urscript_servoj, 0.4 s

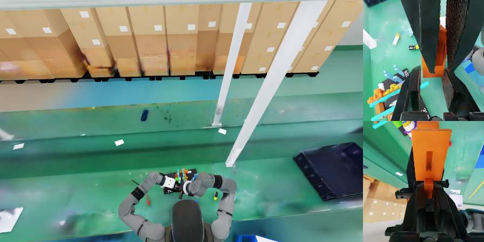R joints -101 -45 43 -16 -31 -74 56, 221 36 285, 32 56 -77, -93 35 -13, 8. L joints -76 70 -60 -9 -54 4 -69, 223 23 237, -25 -81 -52, -91 39 -17, 24. Camera -47 25 1129, 66 -4 -75, -7 -100 -1
servoj([-1.7670, -0.7899, 0.7498, -0.2787, -0.5477, -1.2931, 0.9776]) # right
rq_move(231) # right
servoj([-1.3198, 1.2229, -1.0507, -0.1564, -0.9470, 0.0751, -1.1964]) # left
rq_move(180) # left

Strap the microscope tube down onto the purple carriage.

servoj([-1.7610, -0.7911, 0.7472, -0.2813, -0.5516, -1.2975, 0.9777]) # right
rq_move(255) # right
servoj([-1.3194, 1.2227, -1.0505, -0.1561, -0.9468, 0.0770, -1.1975]) # left
rq_move(144) # left
